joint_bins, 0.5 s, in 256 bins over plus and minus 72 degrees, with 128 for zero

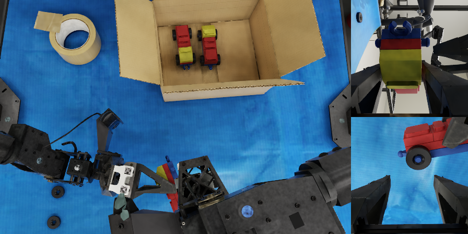R joints 22 22 -22 2 89 9, -183 -38 195, -4 0 -100, 97 23 -4, 42. L joints -24 15 47 -18 -62 -82, -148 16 145, -16 -99 -4, -2 -4 100, 31. Camera -135 11 681, 21 -2 -98, 1 -100 2

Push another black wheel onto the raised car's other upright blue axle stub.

150 100 189 126 98 110 195 128 128 128 128 128 128 68
